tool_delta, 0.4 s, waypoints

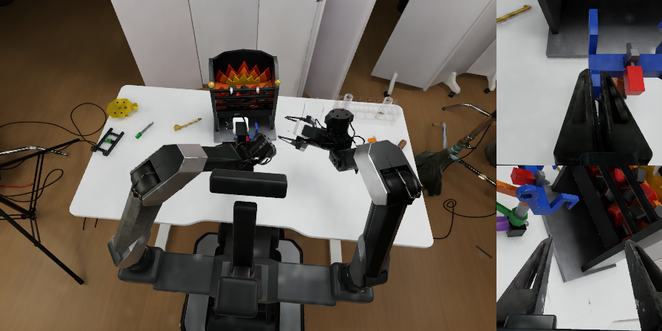R 127 721 555, -80 28 53, 33 -54 78, 58. L -27 752 528, -11 53 84, 99 7 9, 7. Camera 902, 1 87 50, 100 -1 0

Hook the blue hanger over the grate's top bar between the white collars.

R500500500500500500501 L611493499494501496493
